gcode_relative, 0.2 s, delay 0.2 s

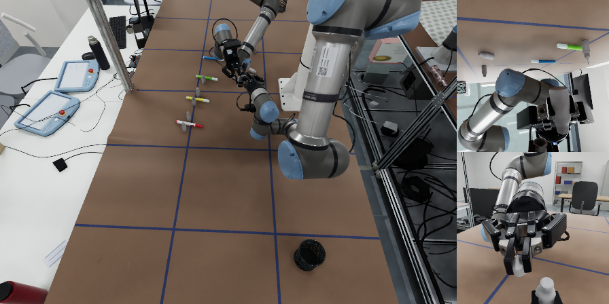R 364 85 160, -31 88 -36, 94 33 0, 20. L 331 92 205, 31 -94 -12, 95 29 13, 15. Camera 383 1114 1006, 2 -57 -82, -100 -3 0

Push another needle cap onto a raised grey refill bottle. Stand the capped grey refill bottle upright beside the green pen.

T1 G91 G1 X0.0 Y0.0 Z0.0 A0.0 B0.0 C0.0 S0.0
T2 G91 G1 X1.3 Y-1.0 Z1.3 A-0.6 B-0.5 C0.0 S0.1
